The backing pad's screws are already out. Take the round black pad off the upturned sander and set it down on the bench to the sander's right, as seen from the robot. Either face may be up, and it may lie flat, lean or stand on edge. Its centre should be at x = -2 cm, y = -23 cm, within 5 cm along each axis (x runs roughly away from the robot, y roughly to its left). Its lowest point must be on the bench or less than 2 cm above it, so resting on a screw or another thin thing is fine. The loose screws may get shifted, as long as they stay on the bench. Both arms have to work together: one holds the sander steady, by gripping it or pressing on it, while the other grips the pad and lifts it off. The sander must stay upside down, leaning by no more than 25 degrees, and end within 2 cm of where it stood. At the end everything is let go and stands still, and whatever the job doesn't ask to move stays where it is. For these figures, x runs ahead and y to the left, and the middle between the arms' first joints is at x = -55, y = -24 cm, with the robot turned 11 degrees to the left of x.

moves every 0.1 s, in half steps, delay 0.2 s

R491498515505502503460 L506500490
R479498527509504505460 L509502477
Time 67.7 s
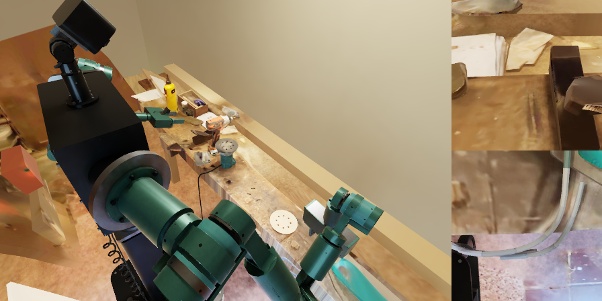C541 R583688347518597514555502416080e545663296 L439680527576536554558500419080e324660445

R457494558519506512462 L523500455500502504500
R441490584527508517474 L533500438499502506500e520504475
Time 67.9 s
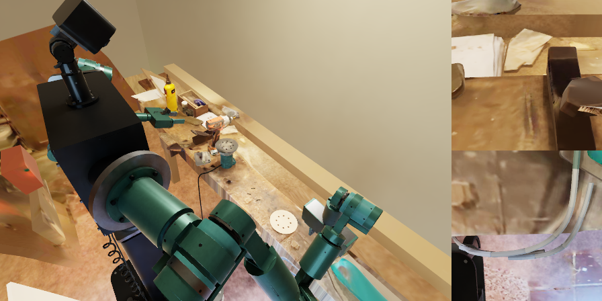C541 R581688349517597517554505416065e544664297 L440680526576535554558500419080e325661444

R434488596532508517485 L538500432496504510500e521506485
R431488601532508517500 L537502429497506512500
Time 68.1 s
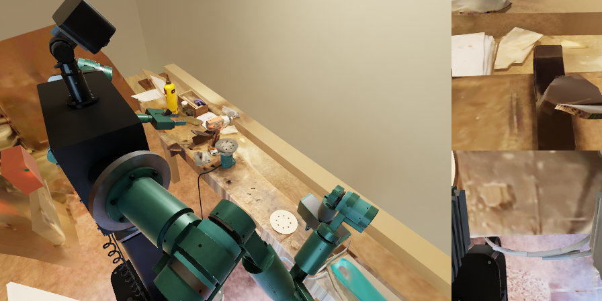C541 R576687356513596524551515415042e541665302 L443680520576537554558500418080e327661441

R428488601533508518500 L537502424495508516500
R428488601533510518500e433518541 L536504423492508521500e535526526
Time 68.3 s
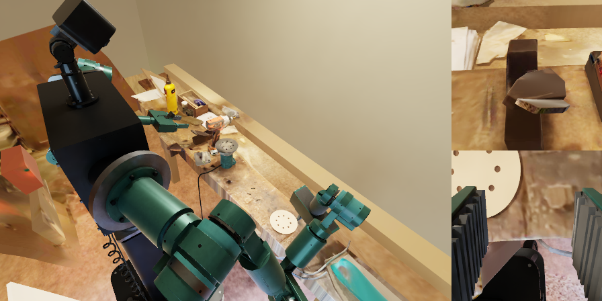C541 R567684370507592538546531417033e533668310 L449680511576541551555501417080e331662439

R428488601532510520500e429516536 L533504424490510524500e551540550
R426488600532508520500 L531504427490514527500
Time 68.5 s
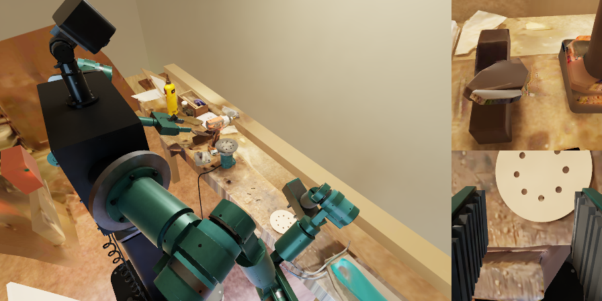C541 R560682381503586550540545420033e526670315 L453680502574548547553502415080e336665440

R426488600532508520500 L529504426487516529500
R426490600531508519500 L529506426486516531500e639520450
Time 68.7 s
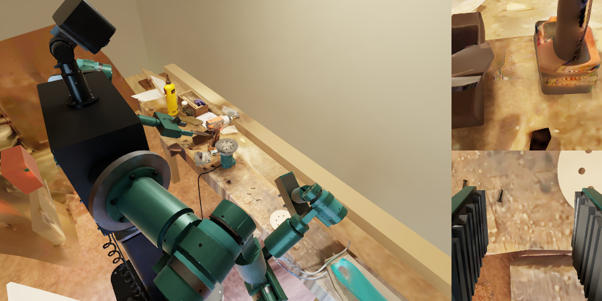C541 R555681389500581558536554424033e520671318 L455681497571555543549504413080e342668443

R428490601532510517500 L525506429482516533500e648518481
R428490601533510518500 L521504435482516533500
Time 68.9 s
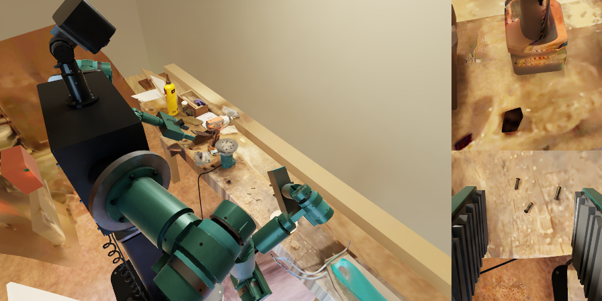C541 R545678403496571570528568433033e507672323 L459682487565567534542506409080e359672440

R426488600532508520500e423504492 L519504443486518534500
R426488600532508520500e436502482 L516506444485518533500e626496535
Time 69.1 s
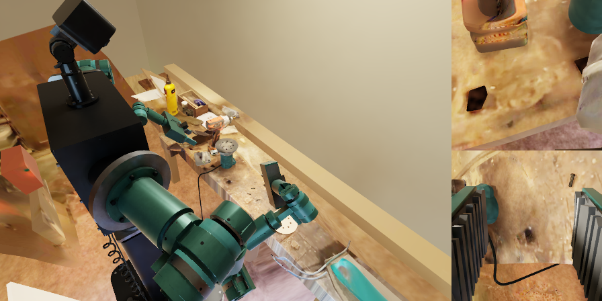C541 R540677412496564577522576439033e499672324 L461682482560575527537504407080e370673439

R431492594529508518500 L513506449485516533500e610492547
R431492589529508518500 L510506457487516532500
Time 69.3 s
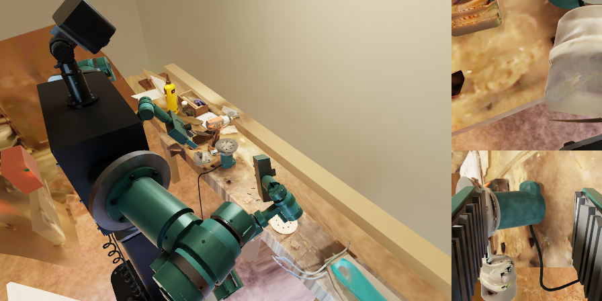C541 R532674423494553585514585449033e490672324 L463683475552583519530503405080e385673441

R450496566520506513500e468500483 L507504469491512523500
R466500540514504508500e504510474 L504502479493508515500e537494528
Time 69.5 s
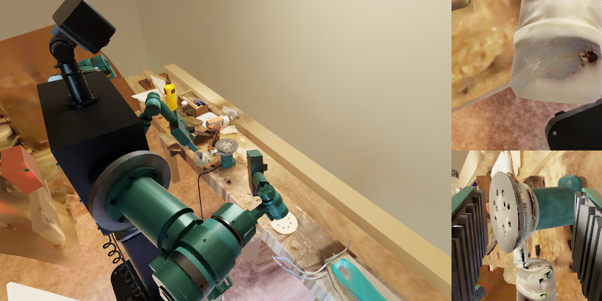C541 R524672436494539592506592461033e482671323 L465684469540591510523501403080e398671445

R485506517 L497502489498502508500e515500528
R493508503 L497502501
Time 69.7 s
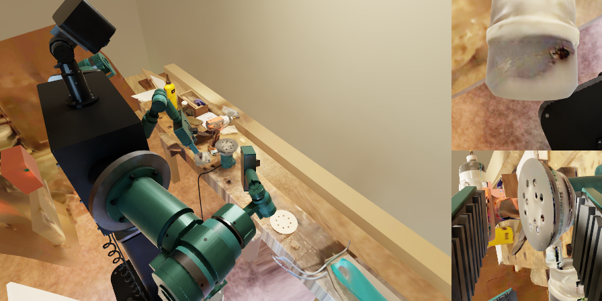C541 R521671440495534594502594467033e480671322 L466684466535593505520498402080e403670448

R498506499 L496502500
R498506499 L494502499
